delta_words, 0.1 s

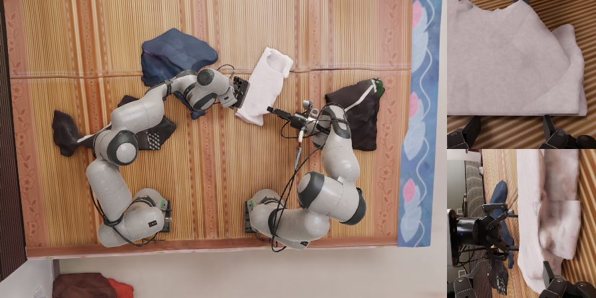R 267 1512 -7, -86 37 35, 34 93 -15, 75. L 137 1585 55, 46 87 -18, -35 0 -94, 81. Camera 1603, 4 99 -12, 100 -4 0

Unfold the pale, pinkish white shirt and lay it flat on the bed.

R left 4 up 1 away 3 tipaway 0 open 1 L right 1 up 4 near 1 tipaway 0 close 1
